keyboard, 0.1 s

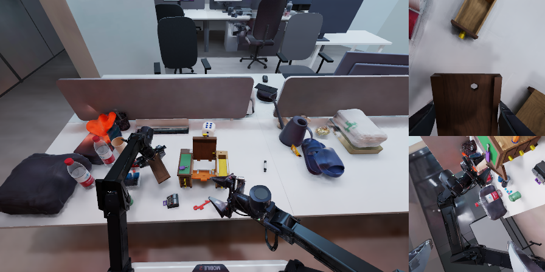R 35 598 305, -82 23 52, -4 89 -45, 82. L -256 763 548, 3 96 26, 84 -17 51, 66. Camera 865, 1 72 69, 100 -1 0

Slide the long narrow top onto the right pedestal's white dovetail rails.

R> z2 L> r13 s2 i2 q2 l3 x15
